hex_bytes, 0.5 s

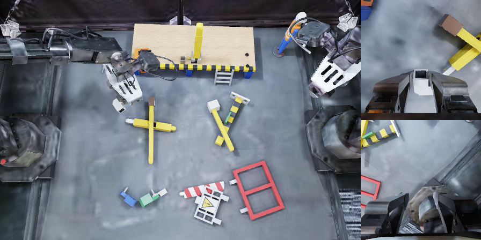R 339 575 273, 0 100 0, 76 0 65, 39. L -166 729 308, -5 99 -10, 56 -6 -83, 21. Camera 787, 0 95 31, 100 0 0

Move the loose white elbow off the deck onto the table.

8008008008008008005E95D7ADC8A38316C47ECFFF
